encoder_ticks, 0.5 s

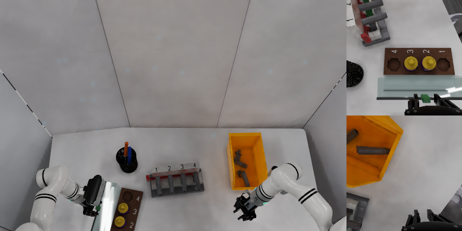R joints 43 79 -120 -72 -92 -84 270, 306 -196 126, -16 30 -94, -89 -45 0, 24. L joints -45 -74 127 40 83 78 289, 354 341 97, -6 -23 -97, -97 23 1, 33. Camera 56 58 1359, 48 -2 -88, -3 -100 0
2533,2950,687,1231,998,1088,5123,24,1539,1203,3492,2499,2994,2935,5340,33

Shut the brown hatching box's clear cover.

2533,2950,687,1231,998,1088,5123,25,1551,1200,3490,2510,2997,2920,5334,14
